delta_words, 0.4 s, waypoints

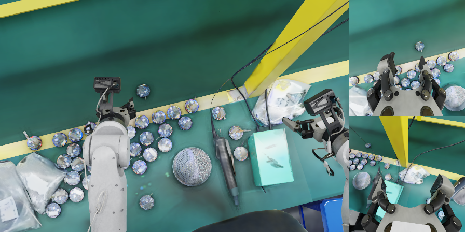R 337 955 208, -40 59 71, 87 -1 50, 121. L -160 1051 245, -2 74 67, 100 3 0, 59. Camera 1176, 0 98 19, 100 0 0

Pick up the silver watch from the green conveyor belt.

L right 35 down 43 away 32 tipnear 5 cw 2 close 1
